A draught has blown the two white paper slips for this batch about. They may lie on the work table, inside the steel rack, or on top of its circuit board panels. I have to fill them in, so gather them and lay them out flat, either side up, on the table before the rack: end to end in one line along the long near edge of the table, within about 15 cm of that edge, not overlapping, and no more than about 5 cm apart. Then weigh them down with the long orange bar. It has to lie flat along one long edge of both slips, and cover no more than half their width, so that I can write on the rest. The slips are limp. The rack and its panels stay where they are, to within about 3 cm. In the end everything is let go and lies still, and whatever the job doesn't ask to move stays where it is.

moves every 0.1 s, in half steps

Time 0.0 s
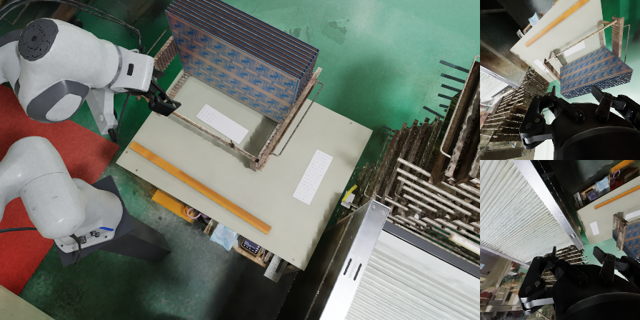C572 R531698216539590522452500588088e394650157 L457696358541588523455498589088e331650275

R504528527492486499500 L507538505489482500500
R508556555485470500500 L512574509478464500500
R513588587477454499500 L524616520472448500500
R519608604470444499500 L534642533468440500500
R524620613468438500500 L539656537468436500500
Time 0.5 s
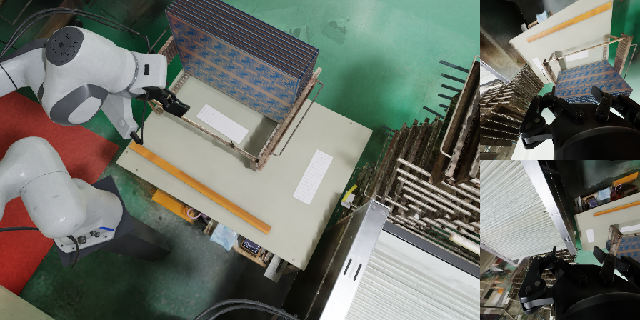C572 R531709227535591521435508576088e403643157 L459710360537591520436509576088e340643277

R529624612468436500500 L538660539467434502500
R530626613468436500500 L535658531469432503500
R533626612470436501500 L532656523470430505500
R535624613471436502490 L526654510472430506489
R539620614471436502490 L520652499473428504489
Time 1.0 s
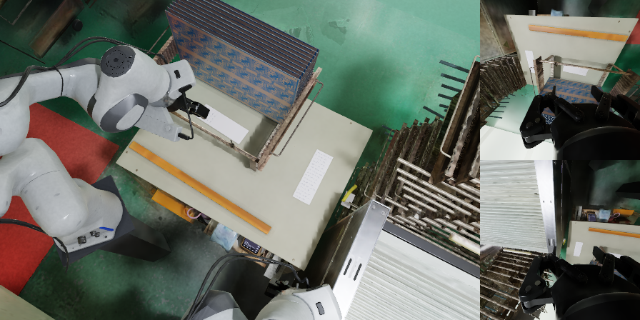C572 R533732246528595517412518544082e428628168 L464738364527595514411519541081e363628288

R542620618473434502479 L512652485474428505484
R545622621473434502487 L505652476474428505493
R546624624475434503477 L497652464476428506486
R546626624477436504487 L491652458478428506492
R546628624479436505475 L484652448480430507489
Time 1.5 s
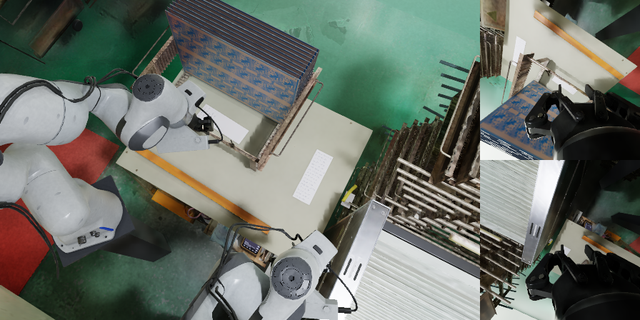C572 R536754265520597512402519504053e456624191 L464766358518598509402518497061e387624303

R546628624479436505485 L480652442482430508495
R547628626481436505484 L478650437484432507500
R545628630483436504492 L475648434484432507500
R545628632487436506500 L473646431486432507500
R545628632487436506500 L472646431487432510500
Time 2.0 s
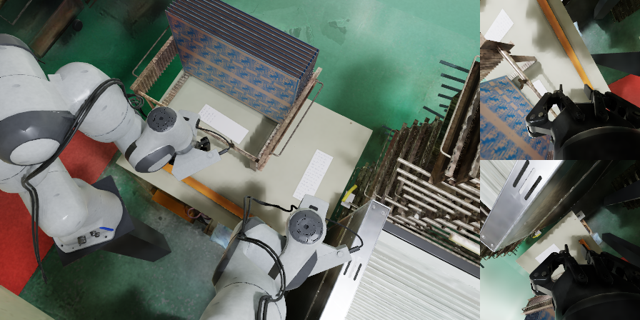C572 R540776284512599507408514464036e477635215 L458792346510599504411510455057e412630319

R545628630489436506500 L475638438489430511500
R546628628488436508500 L481632445489430511500
R548626624488438508500 L491616458491428512500
R550624623488438508500 L498604467491428512500
R550618619490442509500 L507570481494448509500
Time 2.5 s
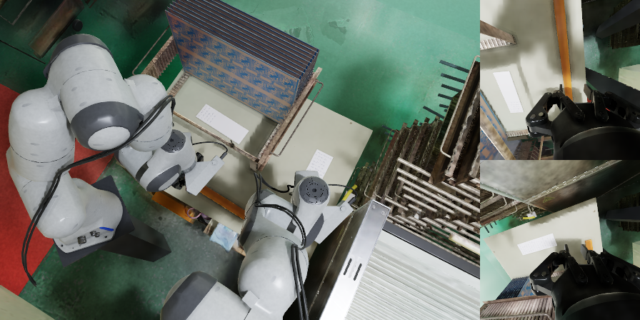C572 R544798305505600503428506431036e492655232 L452813336500600499437499422057e433645330

R547612615492444510500 L513540490499468504500
R543602603494452509500 L514516497502484501500
R541594592495458507500 L513500499503490499500
R536564566498472506500 L510494497503494497500
R531538542499482502500 L508492497
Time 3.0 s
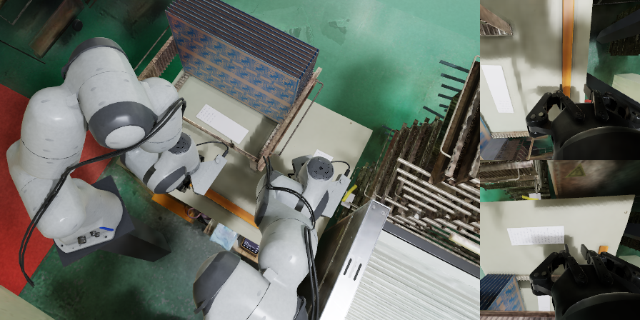C572 R547816319500600500448500415036e500676240 L453818336498600498445497417057e438649332

R525514525499490502500 L506492496
R520498514500494500500 L501494496
R515492510 L499494497
R512490507 L498496499
R509494504 L496496500
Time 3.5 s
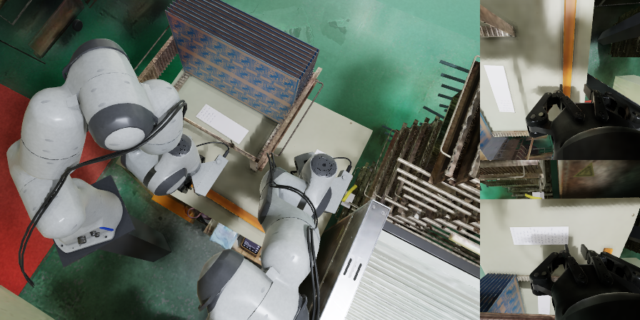C572 R549816322500600500450500414036e501680241 L454817336499600499446498416057e438649331

R506500502 L496496500
L496496499
R498504499 L498496499
R496504500
hold
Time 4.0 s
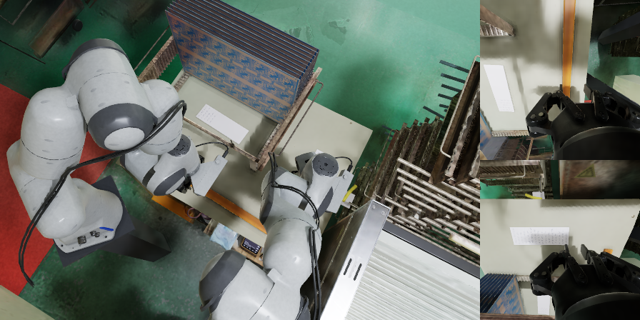C572 R550817322500600500451500413036e502681241 L454817336499600499446499416057e438649331

hold
hold
hold
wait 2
R505532504 L502540505503500499500
R507566509 L506576511506500496500
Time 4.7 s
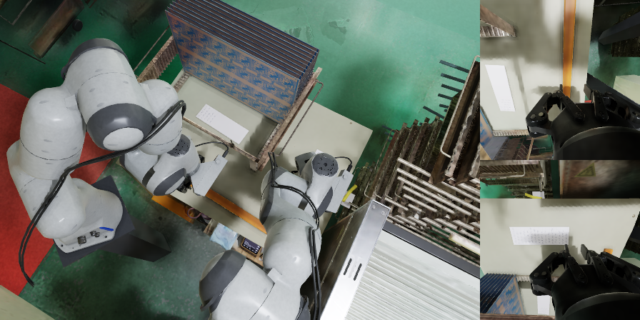C572 R550818322499600500451500413036e502682241 L454817336500600500446500416057e439650332

R508586512 L506602511505500498500
R508598512 L506620507
R508588512 L507616505
R509574514 L509602506
R511556515 L508584507
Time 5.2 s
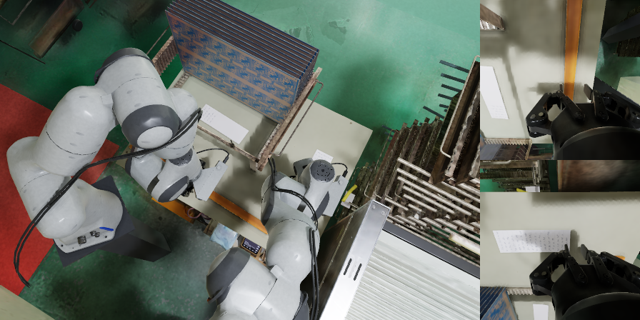C572 R549832322498600499450498413036e504693243 L454830336500600502447501416057e447664337

R512544513 L506570511
R512536513 L506558511
R511532511 L504552512
R511528511 L502548512
R510526508 L500546511
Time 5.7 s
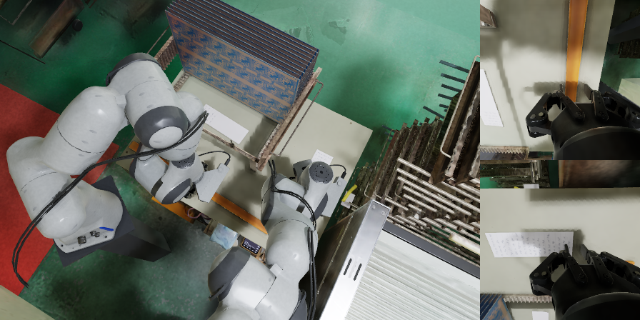C572 R550837322498600500450498414036e504699244 L455837336500600502447501415057e450671339

R510520508 L497540512
R508514507 L496534511
R508510507500498496464 L496528511
R508508507500498496464 L496524511
R507506505500498496467 L497524512
